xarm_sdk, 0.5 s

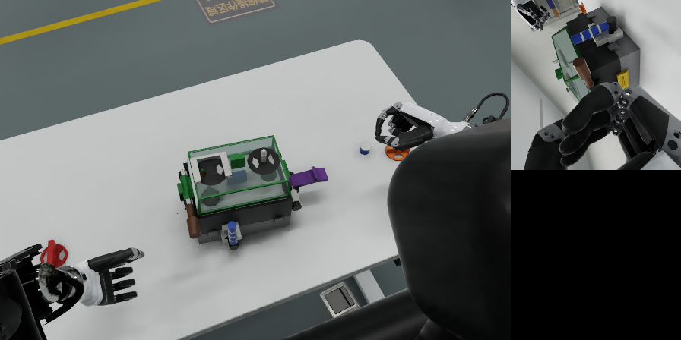R 439 -275 191, 31 95 -9, 95 -31 2, 0, tips -66 121 182, -75 150 201, -73 119 151, -92 124 140, -112 129 130. L 417 207 115, 44 -89 -14, 30 29 -91, 0, tips 49 124 183, 52 161 193, 53 126 143, 74 131 135, 94 134 126. Camera -26 173 968, 51 -22 -83, -39 -92 0
right.set_servo_cartesian([438.6, -275.3, 191.2, 164.8, -84.8, 87.0])
right.set_gripper_position(0)
right.move_thumb(-66.1, 121.3, 182.5)
right.move_index(-75.0, 150.3, 200.7)
right.move_middle(-72.7, 119.1, 151.2)
right.move_ring(-92.2, 123.7, 140.1)
right.move_little(-111.8, 128.6, 130.0)
left.set_servo_cartesian([416.9, 206.6, 115.3, -99.1, 23.1, -157.4])
left.set_gripper_position(0)
left.move_thumb(49.2, 123.9, 183.4)
left.move_index(51.7, 161.4, 192.5)
left.move_middle(53.1, 126.2, 143.4)
left.move_ring(74.0, 130.9, 134.9)
left.move_little(94.4, 134.4, 126.3)

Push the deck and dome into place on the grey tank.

right.set_servo_cartesian([434.8, -204.1, 144.4, 3.0, -85.2, 242.0])
right.move_thumb(-66.2, 120.9, 182.7)
right.move_index(-75.1, 150.8, 200.9)
left.set_servo_cartesian([430.8, 208.5, 106.7, -95.6, 35.1, -162.6])
